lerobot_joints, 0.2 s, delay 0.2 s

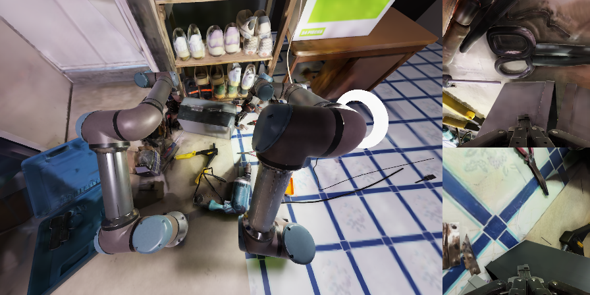R joints 86 -54 79 -91 -66 -61, 617 -62 103, -33 45 -83, -69 49 54, 0. L joints 96 -33 44 -65 -121 128, 683 330 97, -45 -57 -69, 88 -43 -22, 0. Camera 77 -3 770, 47 5 -88, 5 -100 -3
{"right_j1.pos": 85.6, "right_j2.pos": -54.4, "right_j3.pos": 78.8, "right_j4.pos": -90.8, "right_j5.pos": -65.5, "right_j6.pos": -60.6, "right_grip.pos": 0, "left_j1.pos": 95.9, "left_j2.pos": -33.1, "left_j3.pos": 43.8, "left_j4.pos": -64.7, "left_j5.pos": -121.2, "left_j6.pos": 128.0, "left_grip.pos": 0}

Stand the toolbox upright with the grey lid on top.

{"right_j1.pos": 86.0, "right_j2.pos": -54.8, "right_j3.pos": 79.1, "right_j4.pos": -91.6, "right_j5.pos": -65.6, "right_j6.pos": -60.4, "right_grip.pos": 0, "left_j1.pos": 95.5, "left_j2.pos": -34.0, "left_j3.pos": 45.0, "left_j4.pos": -65.7, "left_j5.pos": -121.2, "left_j6.pos": 128.0, "left_grip.pos": 0}
